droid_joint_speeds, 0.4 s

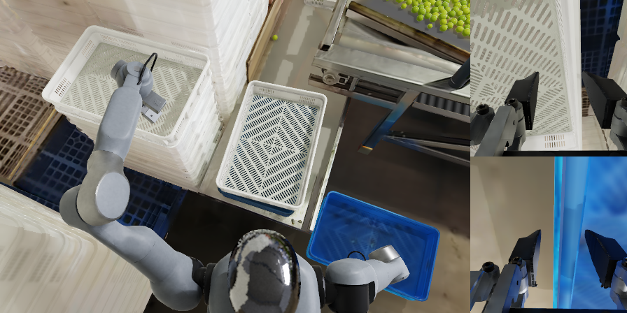R joints -46 52 -89 32 44 0 -3, 51 -514 -256, -4 -14 -99, 93 -37 1, 43. L joints -92 -67 141 -76 -38 -23 71, 541 439 598, 14 34 -93, -88 47 4, 43. Camera 4 0 1534, 38 9 -92, 3 -100 -8

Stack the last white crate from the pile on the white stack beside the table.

[0.32, -0.50, -0.07, 0.95, -0.13, -0.35, 0.23, 0.56, -0.08, -0.36, -0.33, -0.43, 0.15, -0.01, -0.19, 0.55]
